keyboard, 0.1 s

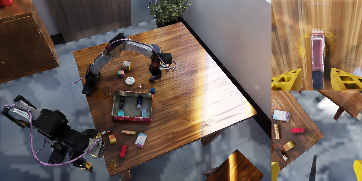R -178 774 202, 44 89 -11, -25 1 -97, 93. L 128 1048 795, 5 100 2, 35 0 -94, 34. Camera 1084, -1 84 54, 100 1 0

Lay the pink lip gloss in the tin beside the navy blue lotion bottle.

L> a1 f3 x1
